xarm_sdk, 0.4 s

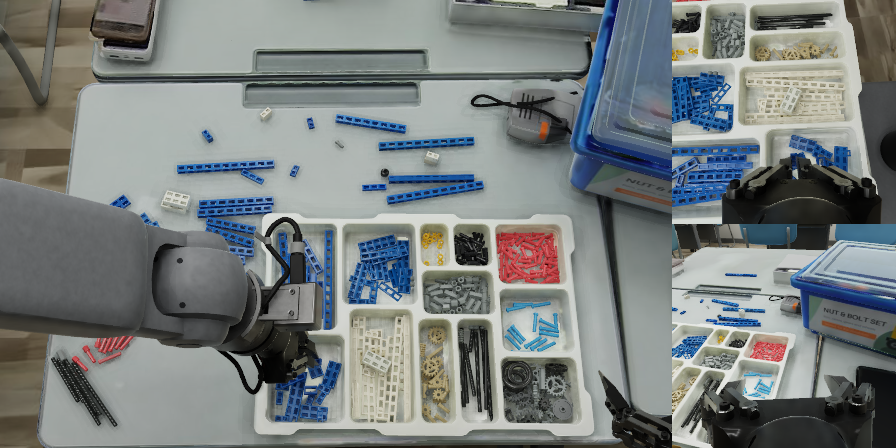R 302 -317 138, 79 22 -56, 26 -97 -2, 88. L 334 27 26, 0 -34 -94, -100 3 -1, 5. Camera 111 2 997, 38 0 -93, 0 -100 0
right.set_servo_cartesian([302.0, -316.5, 137.7, -177.9, -55.7, 13.2])
right.set_gripper_position(850)
left.set_servo_cartesian([334.0, 26.9, 26.1, -179.5, -19.9, -91.8])
left.set_gripper_position(48)

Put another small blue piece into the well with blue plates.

left.set_servo_cartesian([334.5, 26.9, 35.7, -179.5, -20.0, -91.8])
left.set_gripper_position(170)
